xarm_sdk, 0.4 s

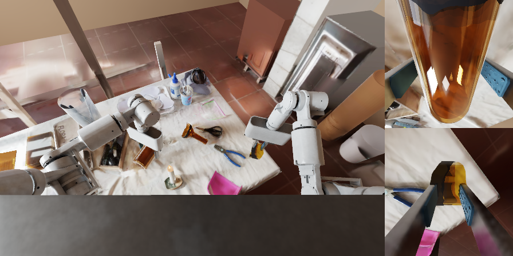R 424 -287 77, 1 0 -100, -29 -96 0, 28. L 418 206 40, -10 6 -99, -47 -88 0, 77. Base. Head 0 58. Camera 61 2 817, 53 0 -85, 0 -100 -1
right.set_servo_cartesian([424.4, -286.8, 77.1, -179.8, -0.6, -16.7])
right.set_gripper_position(257)
left.set_servo_cartesian([418.3, 206.3, 39.8, -179.8, 6.9, -27.7])
left.set_gripper_position(693)
base.move(0.0, 0.0, 0.0)
head.move(0.0, 57.9)

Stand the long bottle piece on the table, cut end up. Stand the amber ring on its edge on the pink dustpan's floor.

right.set_servo_cartesian([423.4, -286.5, 92.0, -179.8, -0.2, -16.7])
right.set_gripper_position(192)
left.set_servo_cartesian([415.5, 206.9, 66.1, -180.6, 5.0, -28.6])
left.set_gripper_position(592)
